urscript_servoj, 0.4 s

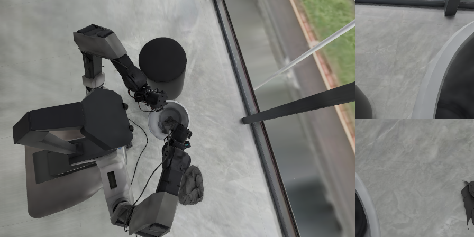R joints 48 102 -96 57 -28 43, 321 -126 566, 15 -1 -99, -2 -100 1, 54. L joints -51 94 -63 14 41 -33, 329 119 539, 48 -2 -88, -2 -100 1, 12. Camera 331 -94 1205, 5 16 -99, 95 -31 0
servoj([0.8291, 1.7854, -1.6807, 0.9997, -0.4855, 0.7473]) # right
rq_move(109) # right
servoj([-0.8948, 1.6485, -1.1026, 0.2364, 0.7153, -0.5739]) # left
rq_move(223) # left

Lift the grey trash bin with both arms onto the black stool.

servoj([0.8025, 1.6752, -1.5773, 0.9620, -0.4838, 0.7118]) # right
rq_move(107) # right
servoj([-0.8593, 1.4691, -1.1708, 0.4148, 0.6941, -0.6122]) # left
rq_move(255) # left
